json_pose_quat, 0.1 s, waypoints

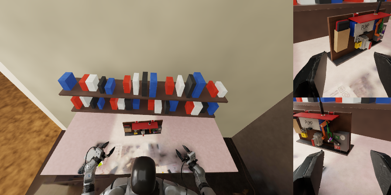R 241 -248 179, 83 55 -4, 55 -83 -2, 59. L 235 264 179, 86 -51 -4, -51 -86 1, 59. Camera -69 12 1021, 70 1 -72, 4 -100 3
{"right": {"position": [0.241, -0.248, 0.179], "rotation": [0.204, -0.692, -0.202, -0.662], "gripper": 0.059}, "left": {"position": [0.235, 0.264, 0.179], "rotation": [0.188, 0.696, -0.189, 0.667], "gripper": 0.059}}

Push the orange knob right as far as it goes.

{"right": {"position": [0.236, -0.265, 0.182], "rotation": [0.196, -0.697, -0.194, -0.662], "gripper": 0.060}, "left": {"position": [0.235, 0.265, 0.179], "rotation": [0.186, 0.697, -0.190, 0.666], "gripper": 0.060}}
